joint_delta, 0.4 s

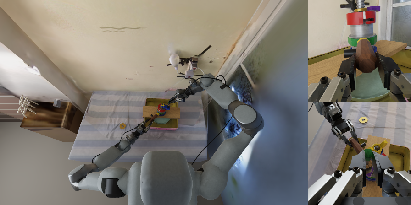R joints 58 56 -115 72 88 13 -72, 509 -73 309, -17 75 -64, 98 20 -3, 14. L joints 59 -37 21 -100 -36 -32 2, 437 63 124, 71 -71 1, -71 -71 0, 26. Camera 36 25 1293, 43 1 -90, 0 -100 -1

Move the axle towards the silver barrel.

R488501498501496510511486 L500500500500500500500486
